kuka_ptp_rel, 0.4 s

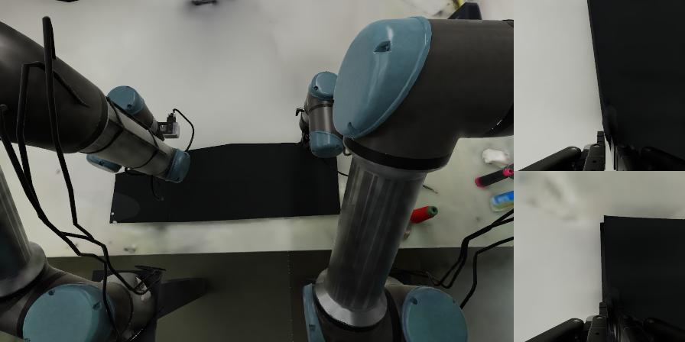R joints 90 -51 122 -161 -90 -92, 494 -169 54, -1 0 -100, -100 -3 1, 9. L joints 73 -53 132 -169 -90 -109, 449 301 53, 0 0 -100, -100 -3 0, 10. Camera 82 2 948, 32 -1 -95, 1 -100 2

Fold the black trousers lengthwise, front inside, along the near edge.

R: PTP_REL {A1 0.00, A2 0.44, A3 -0.18, A4 -0.26, A5 0.00, A6 0.00}
R: GRIP(0.0)
L: PTP_REL {A1 -0.05, A2 0.24, A3 -0.16, A4 -0.07, A5 0.00, A6 -0.05}
L: GRIP(0.0)
